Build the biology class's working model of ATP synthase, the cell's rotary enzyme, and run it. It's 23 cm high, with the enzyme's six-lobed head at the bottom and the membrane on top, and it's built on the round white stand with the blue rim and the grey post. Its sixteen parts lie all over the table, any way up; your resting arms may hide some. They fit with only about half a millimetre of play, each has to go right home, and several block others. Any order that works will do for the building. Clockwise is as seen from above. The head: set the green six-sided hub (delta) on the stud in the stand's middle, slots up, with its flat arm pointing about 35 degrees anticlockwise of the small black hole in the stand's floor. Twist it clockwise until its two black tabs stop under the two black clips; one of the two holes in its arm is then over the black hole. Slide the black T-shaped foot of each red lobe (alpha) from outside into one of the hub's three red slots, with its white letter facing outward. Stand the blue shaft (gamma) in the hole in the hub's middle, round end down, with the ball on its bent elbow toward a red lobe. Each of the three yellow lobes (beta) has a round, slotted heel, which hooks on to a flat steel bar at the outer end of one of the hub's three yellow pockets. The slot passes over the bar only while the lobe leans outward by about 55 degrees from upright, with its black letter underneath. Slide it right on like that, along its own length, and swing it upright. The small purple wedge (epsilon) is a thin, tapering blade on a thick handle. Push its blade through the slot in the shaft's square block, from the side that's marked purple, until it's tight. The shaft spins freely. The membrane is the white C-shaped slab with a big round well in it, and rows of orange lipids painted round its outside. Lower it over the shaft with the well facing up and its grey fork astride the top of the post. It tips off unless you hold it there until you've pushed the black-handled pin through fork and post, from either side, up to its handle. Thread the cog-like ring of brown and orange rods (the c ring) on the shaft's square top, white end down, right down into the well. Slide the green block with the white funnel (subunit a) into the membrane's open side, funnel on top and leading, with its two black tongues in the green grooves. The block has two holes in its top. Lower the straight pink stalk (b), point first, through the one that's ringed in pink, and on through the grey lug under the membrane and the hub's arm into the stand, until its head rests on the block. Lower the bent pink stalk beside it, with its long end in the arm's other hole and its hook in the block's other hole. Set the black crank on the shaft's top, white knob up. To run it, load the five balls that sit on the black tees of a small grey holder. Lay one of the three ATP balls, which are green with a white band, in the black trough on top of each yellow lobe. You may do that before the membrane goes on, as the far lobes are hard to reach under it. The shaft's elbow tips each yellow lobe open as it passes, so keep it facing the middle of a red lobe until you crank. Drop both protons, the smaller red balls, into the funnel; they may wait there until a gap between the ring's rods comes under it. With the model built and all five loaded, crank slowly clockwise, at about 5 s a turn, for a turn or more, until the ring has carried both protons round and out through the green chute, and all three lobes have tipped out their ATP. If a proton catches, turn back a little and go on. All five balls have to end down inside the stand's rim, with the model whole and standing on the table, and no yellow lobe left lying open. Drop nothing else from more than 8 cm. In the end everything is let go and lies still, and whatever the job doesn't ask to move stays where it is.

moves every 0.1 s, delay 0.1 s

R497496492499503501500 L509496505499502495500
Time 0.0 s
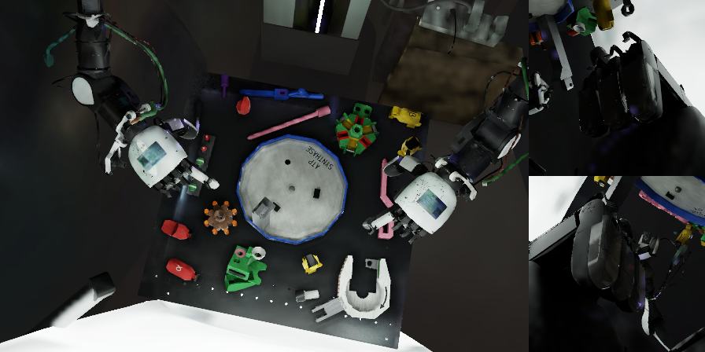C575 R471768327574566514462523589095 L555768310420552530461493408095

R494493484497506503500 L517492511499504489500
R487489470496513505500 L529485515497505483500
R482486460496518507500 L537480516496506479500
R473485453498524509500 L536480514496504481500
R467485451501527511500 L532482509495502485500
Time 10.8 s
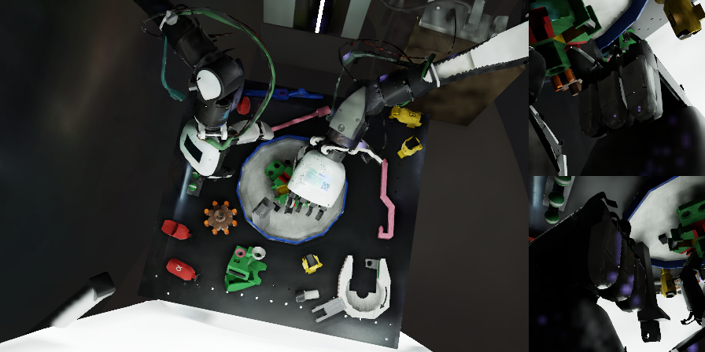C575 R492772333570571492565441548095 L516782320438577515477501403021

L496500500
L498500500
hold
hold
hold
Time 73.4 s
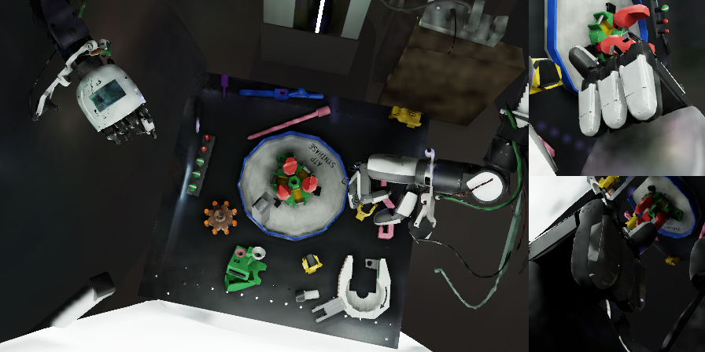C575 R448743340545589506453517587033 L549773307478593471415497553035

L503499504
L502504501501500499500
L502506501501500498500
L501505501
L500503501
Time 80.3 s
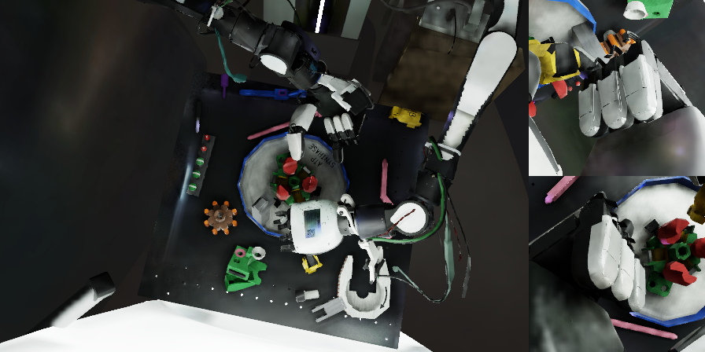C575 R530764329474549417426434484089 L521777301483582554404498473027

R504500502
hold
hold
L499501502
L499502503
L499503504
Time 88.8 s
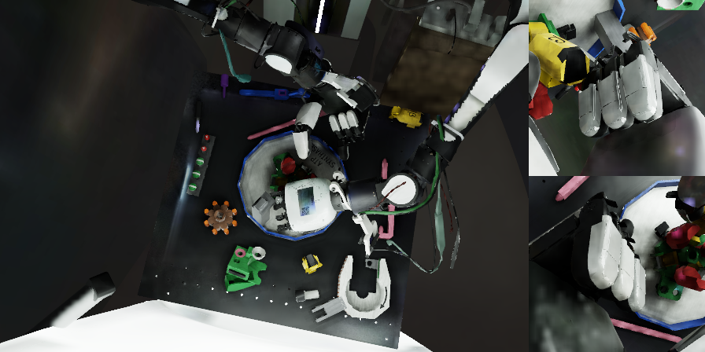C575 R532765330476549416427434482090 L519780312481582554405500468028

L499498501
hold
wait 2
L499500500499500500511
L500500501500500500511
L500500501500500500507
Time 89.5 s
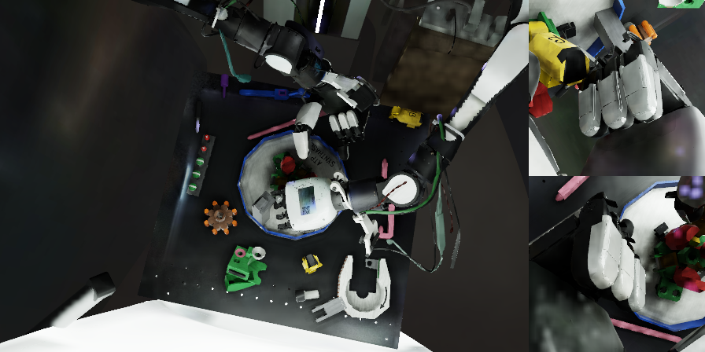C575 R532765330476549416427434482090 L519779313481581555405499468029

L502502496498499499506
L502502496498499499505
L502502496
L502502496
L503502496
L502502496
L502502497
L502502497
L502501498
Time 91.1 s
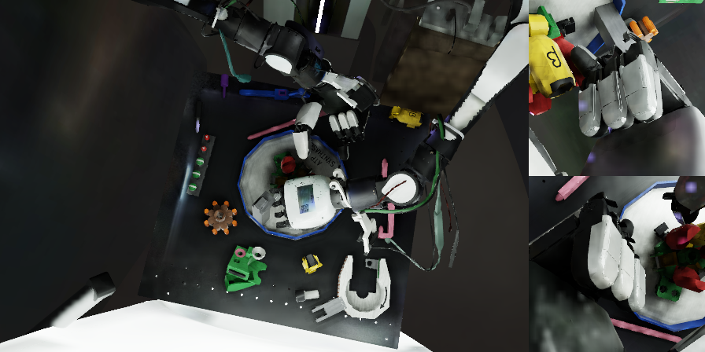C575 R532765330476549416427434482090 L519779313481581555405499468041

L500500501500500500505
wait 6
L501500497
L502500495
L504500490
L504500487
L505499480497500498496
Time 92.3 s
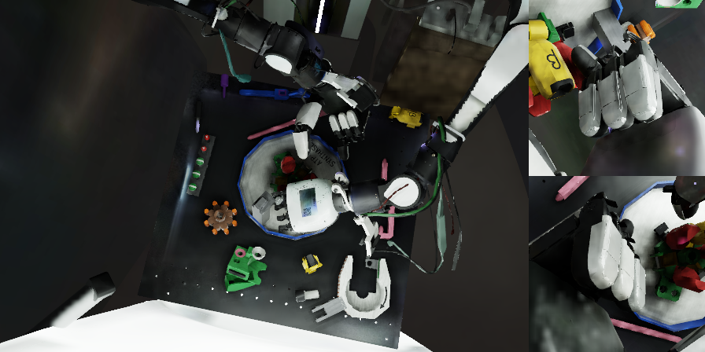C575 R532765330476549416427434482090 L520779311481581555405499468042

L504496474494500497500
L501491463483498494500
L499489456473496491500
L498486454468496490500
L498485456468496490500
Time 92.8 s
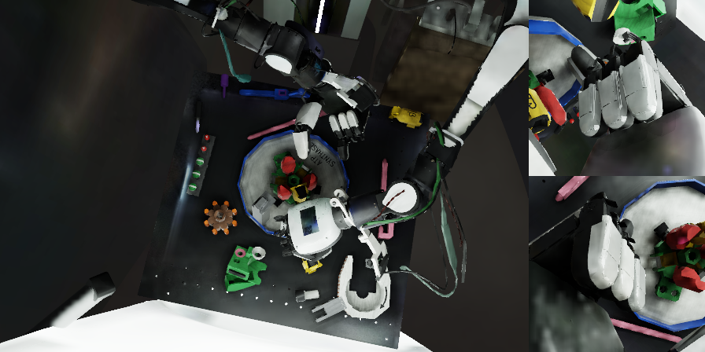C575 R532765330476549416427434482090 L522778294490595530406501465042

L498488467476497493500
L499491477484497496500
L499496490493498498500
L499498498
L498499501
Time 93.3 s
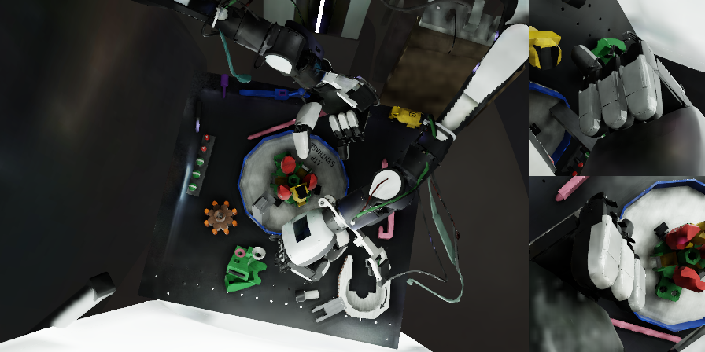C575 R532765330476549416427434482090 L523774282499600500408499461042

L498499500
hold
hold
hold
hold
hold
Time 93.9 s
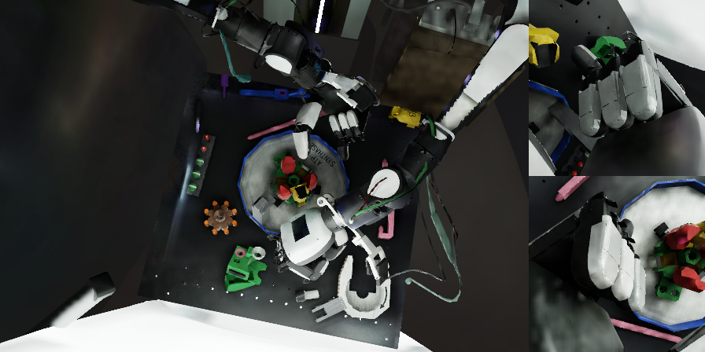C575 R532765330476549416427434482090 L522774282499600500408499462042

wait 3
L500506500
L499511499500499499500
L500511500
L500512501500498499500
L500511500
L501511500500498499500
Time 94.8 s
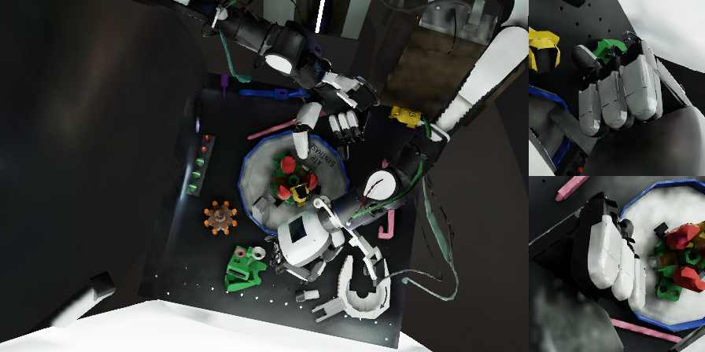C575 R532765330476549416427434482090 L521776282498600499408498460042

L501509501
L501509500
L501509499500499499500
L502509500
L501507500
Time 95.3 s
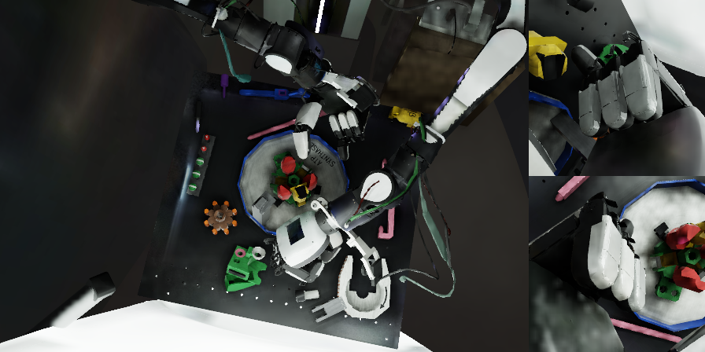C575 R532765330476549416427434482090 L521780281499600498409499459042

L501505501500499499487
L501503500500499499487
L502502500500500500491
L502502501
L502503501
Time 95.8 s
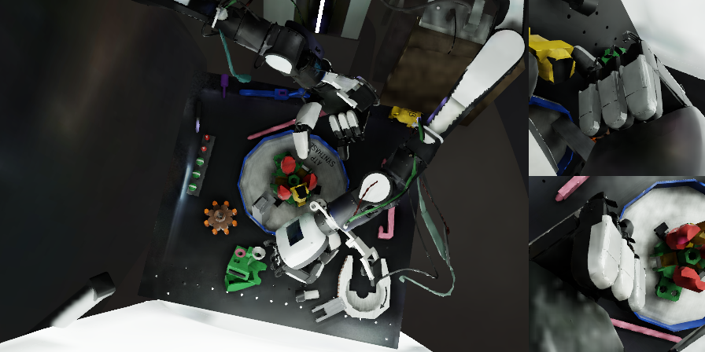C575 R532765330476549416427434482090 L521780281499600498409499458030

L503503500
hold
L501500500500500500471
L500500500500500500471
L500500500500500500476
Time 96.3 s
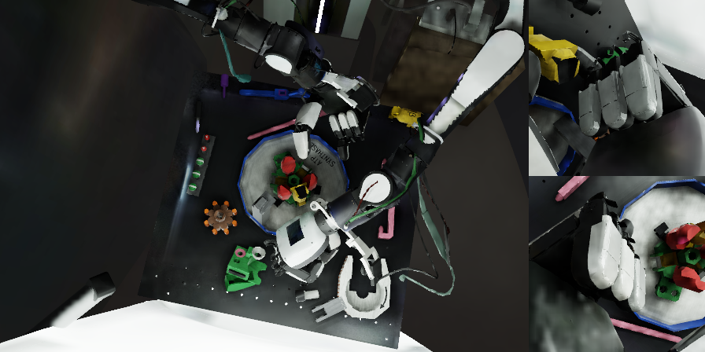C575 R532765330476549416427434482090 L521781281500600498409499458027

L500500500500500500476
L500500500500500500476
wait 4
L500490500
L500480500
L500473499
L499467497
L501478496
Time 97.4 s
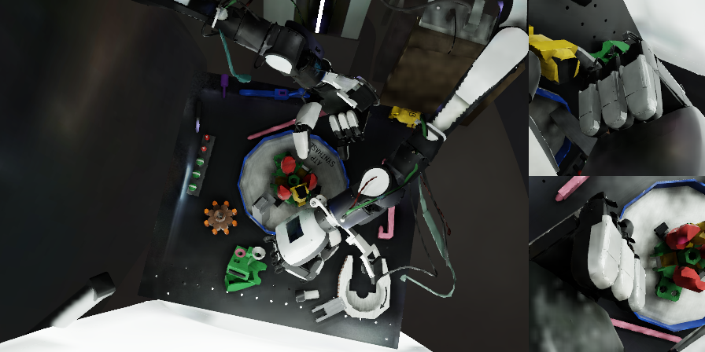C575 R532765330476549416427434482090 L521776282501600500409501458027

L501489497
L501497499
L500498499
L501498499
L501498499
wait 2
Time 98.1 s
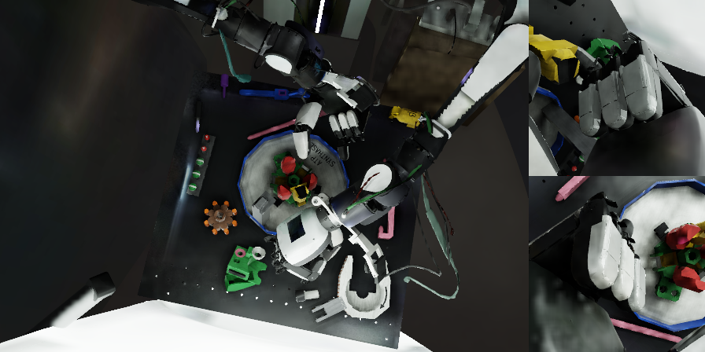C575 R532765330476549416427434482090 L521772282500600499409500458027

hold
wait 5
R496495497502506496500 L505493505502505499490
R491489495505512491500 L511485511503510499490
R486489492510520486500 L534486507496514495490
R481492491515526483500 L556492500488516490490
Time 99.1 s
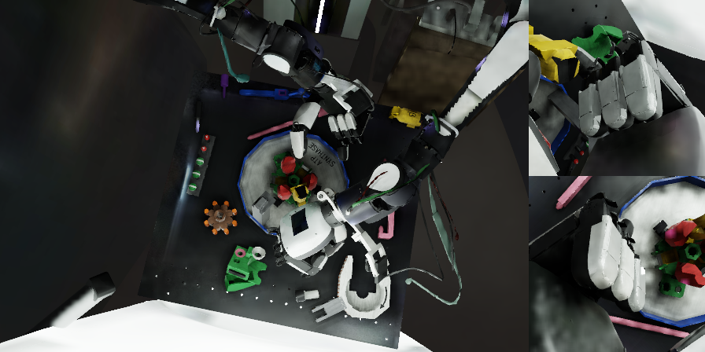C575 R529763329470559425418444489090 L524767285503600497404502471027

R482497492518528481500 L572501501485517486490
R482500492519529480500 L577506505484517484490
R486502494520528480500 L576506514484520484490
R488503495520527481500 L571504523485523484490
R493503495520527480500 L566497531484526485490
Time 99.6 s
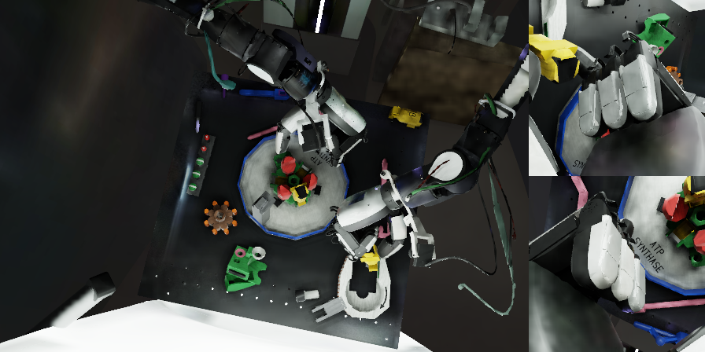C575 R523763328467587463406471515090 L551767286518592465402520501027

R495503495521527480500 L564492536482528486490
R499504494521526481500 L555489542484529489490
R501505493521525481500 L548490546486530491490
R502508493516520486500 L511501543494526498490
R503510495513515490500 L479513540502522504490
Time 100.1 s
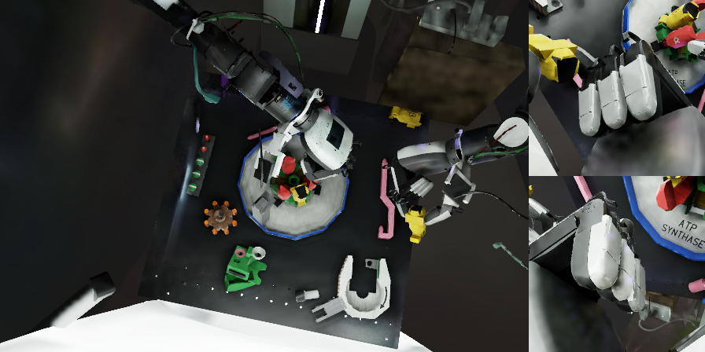C575 R522765326496599511416491553090 L573763305502573431421543543027

R502509498507507496500 L453520539506521509490
R502505499503502498500 L445524543508521511490
L448526543508519511490
L451525541509517513490
L457521537508513514490
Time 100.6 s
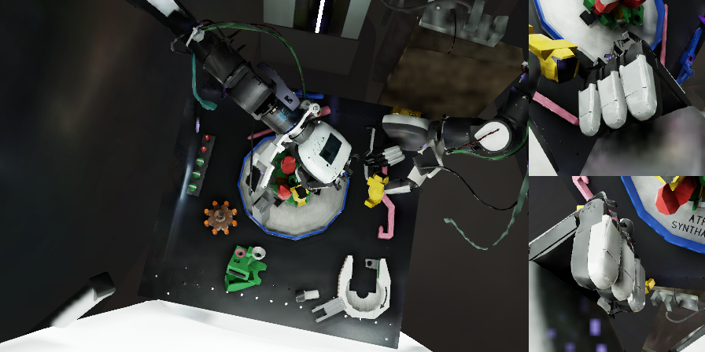C575 R523767326501598517419491557090 L551770323466574441432524569027

L462519534507510514490
L467516530506506514490
L468514527505504516490
L471513524503501516490
L475513523503499515490
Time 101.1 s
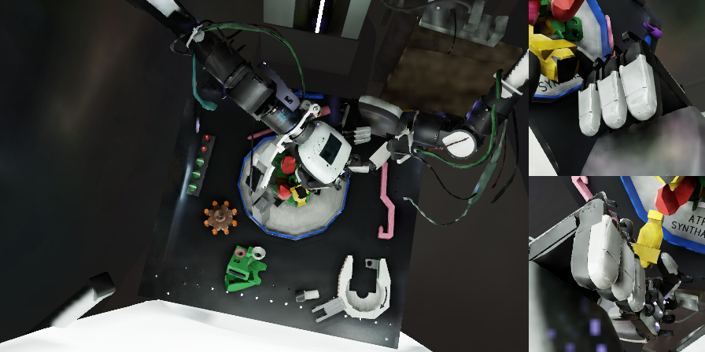C575 R523767326501598518419491557090 L535774334442563448435503576027

L482512518503498512490
L487511514502498509490
L493508510502499504490
L497506506
L499503502
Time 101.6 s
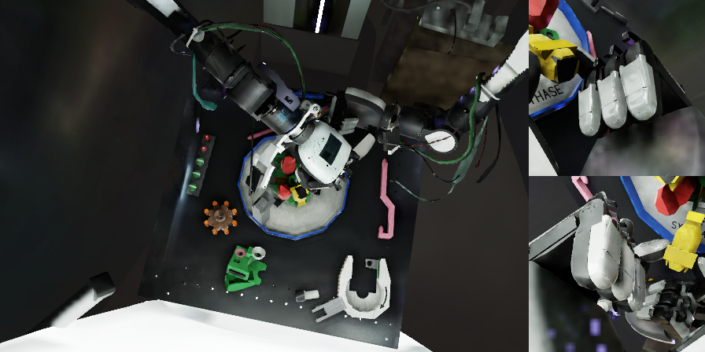C575 R523768326501598518419491557090 L530778339436556447433493574027

L500502501
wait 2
L499502501500498500490
L498502501501496501490
L497503502502495500490
L495503504502496500490
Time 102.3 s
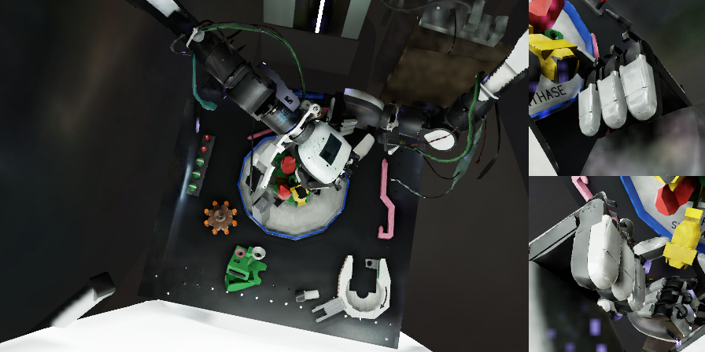C575 R523768326501598518419491557090 L530778338438556445430493571027

L496502504
L498501503
L499501502
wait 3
L499500501500500502490
L499501500
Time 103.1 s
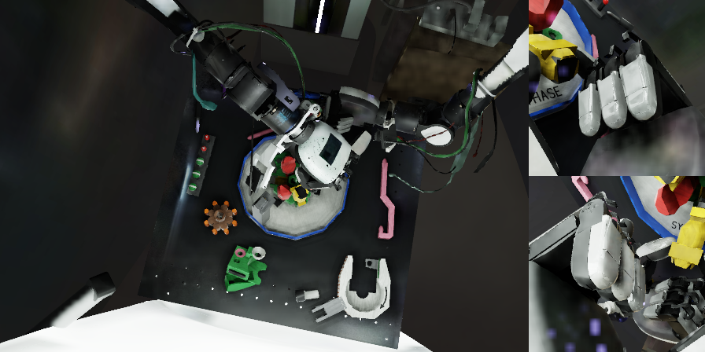C575 R523768326501598518419491557090 L528778339439556444428492569027

L498503499
L498503497
L497503496
L497503496
L496503496
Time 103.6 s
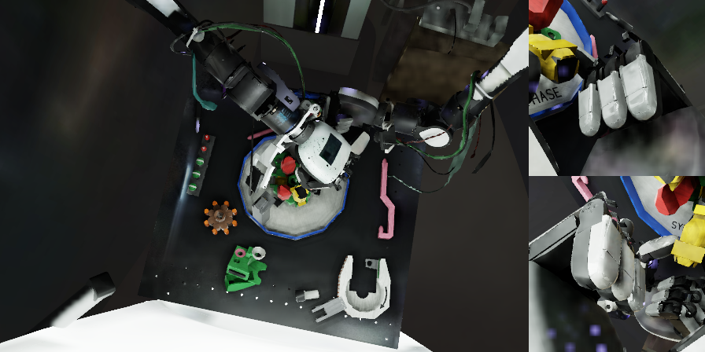C575 R523768326501598518419491557090 L528779339438556445429491570027

L500500500
L500500500
hold
hold
hold
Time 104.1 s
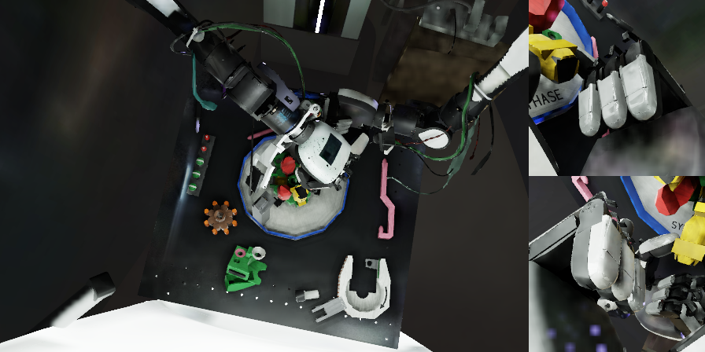C575 R523768326501598518419491557090 L527779338438556444429490570027

L500502497
L499502497
L498503497
L497504496
L497504496
L497503497
L497503497
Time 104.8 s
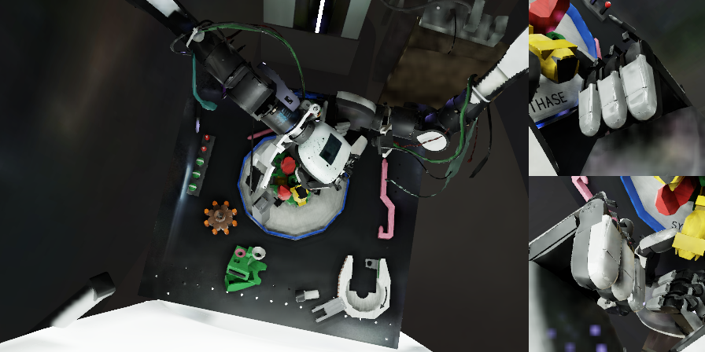C575 R523768326501598518419491557090 L527780337439556445429490569027

L497503497
L498503497
L498503498
L500500500500500500490
hold
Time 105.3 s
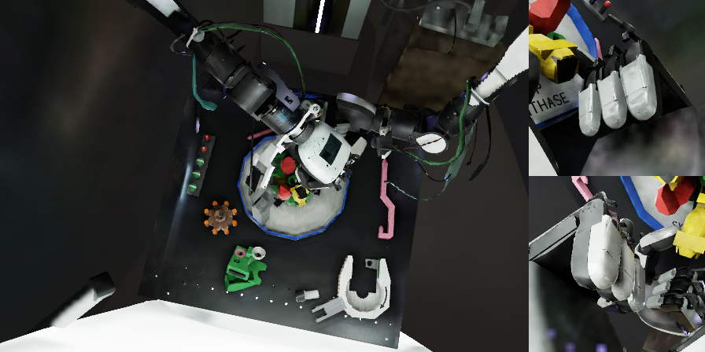C575 R523768326501598518419491557090 L526781337438555445430490570027

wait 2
L502500498500503499490
L503500496500506499490
L504500495500508499490
L504499494499508499490
L502500496499505500490
L501500497
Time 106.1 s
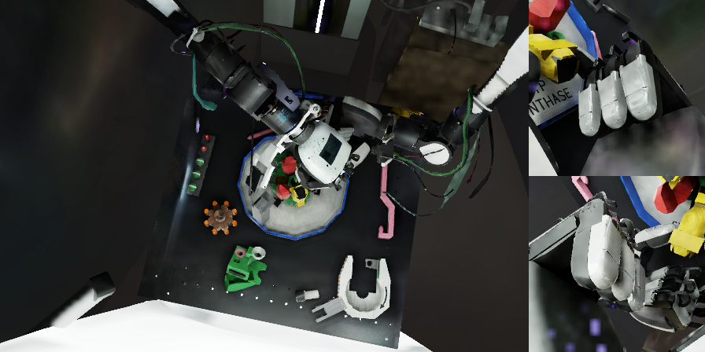C575 R523768326501598518419491557090 L528780336433557452437491577027

hold
hold
hold
R491501505
R483502510
R485502509
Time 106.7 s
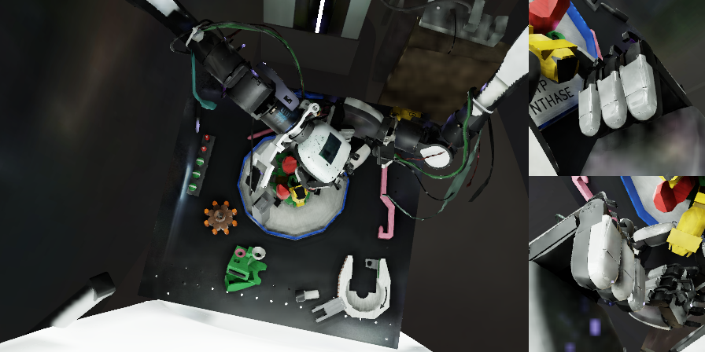C575 R522768327501599517418491556090 L528780335432557453438491578027

R483502508
R484501508
R485501509
R488501505
R490501504
